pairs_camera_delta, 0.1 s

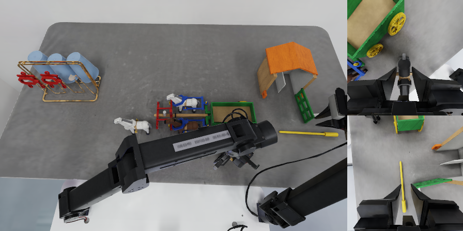R 494 18 668, -36 31 88, 16 -91 38, 23. L 191 120 667, 17 29 94, 70 64 -32, 39. Camera 717, -2 -43 -90

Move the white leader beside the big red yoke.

R: position x=-18 y=+6 z=-10 rotation rx=+1.3 ry=+3.2 rz=+7.1 | L: position x=-3 y=-2 z=-10 rotation rx=+0.0 ry=-0.1 rz=+0.1 grip=+1
